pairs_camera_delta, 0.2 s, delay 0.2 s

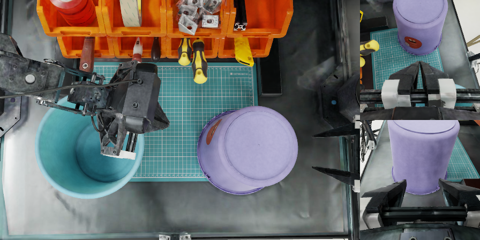R 291 65 660, -93 -1 38, 4 -100 8, 60. L -33 4 560, 66 25 71, -16 97 -19, 0. Camera 782, 2 -18 -98

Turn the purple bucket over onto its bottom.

R: position x=-5 y=+8 z=+24 rotation rx=+3.0 ry=-8.1 rz=+4.6 | L: position x=+32 y=+10 z=-5 rotation rx=+1.5 ry=-5.4 rz=+1.2
